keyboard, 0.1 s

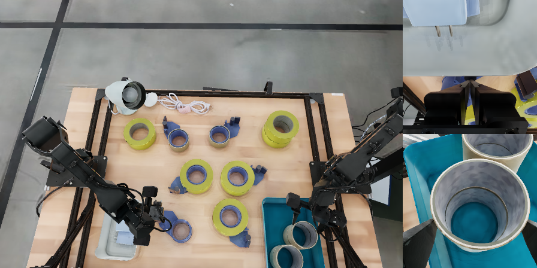R 345 945 99, -27 72 -64, -93 -1 38, 76. L -152 977 127, 42 91 -5, 9 1 100, 0. Camera 1040, 0 91 42, 100 0 0

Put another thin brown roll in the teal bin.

R> x41
